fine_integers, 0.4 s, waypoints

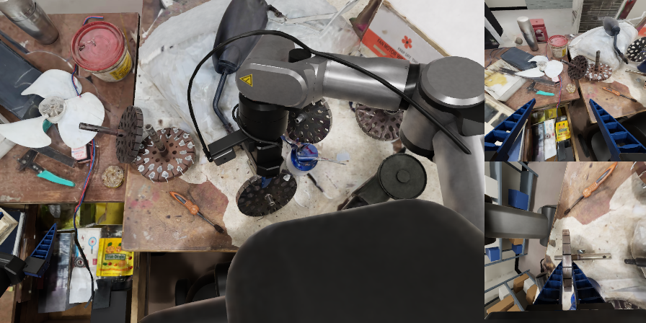R 249 -36 108, -54 9 -84, 84 17 -52, 14. L 234 418 203, 73 -31 -61, -37 -93 2, 101. Camera 148 28 863, 19 -4 -98, -18 -98 0
24876,-3619,10792,-17066,-19835,4070,1434,23390,41794,20329,26173,-4977,12853,10100

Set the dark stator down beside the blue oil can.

24890,-3335,10574,-16998,-19860,3999,0,23390,41794,20329,26174,-4977,12853,10100
